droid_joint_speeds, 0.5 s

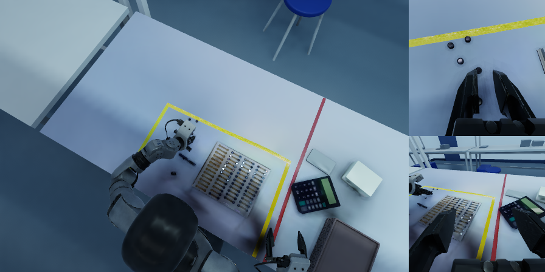R joints 15 -16 -71 -39 24 49 81, 168 -276 197, 88 40 -25, 39 -92 -7, 80. L joints -27 42 -16 -8 -62 55 30, 339 157 22, 68 -11 -73, -14 -99 1, 21. Camera 104 -38 964, 26 15 -95, 50 -87 0

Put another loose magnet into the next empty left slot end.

[0.00, 0.00, 0.00, 0.00, 0.00, 0.00, 0.00, 0.00, 0.03, -0.03, -0.04, 0.06, 0.09, -0.11, -0.05, 0.73]
